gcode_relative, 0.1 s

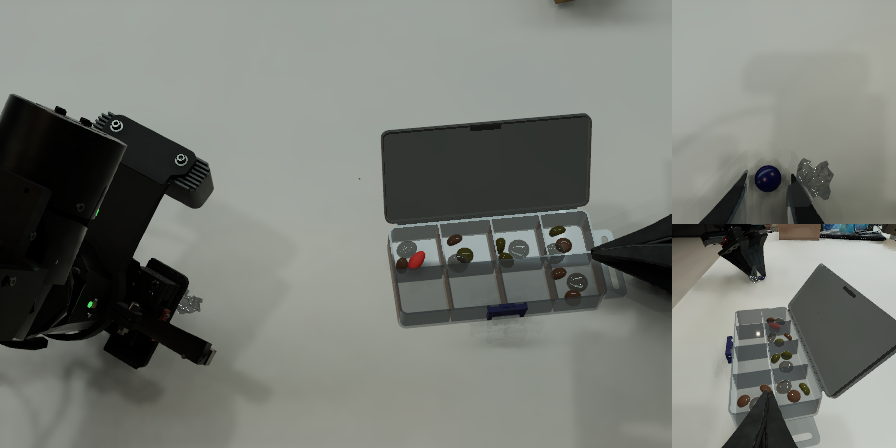R 354 -184 30, 9 97 -22, 100 -9 0, 0. L 337 119 13, 39 -25 -89, -53 -85 0, 26. Camera 5 0 695, 49 -1 -87, -1 -100 0

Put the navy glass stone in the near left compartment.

T1 G91 G1 X-0.4 Y-0.7 Z0.0
T2 G91 G1 X-0.3 Y-0.4 Z0.5 A0.0 B0.0 C0.0 S25.5
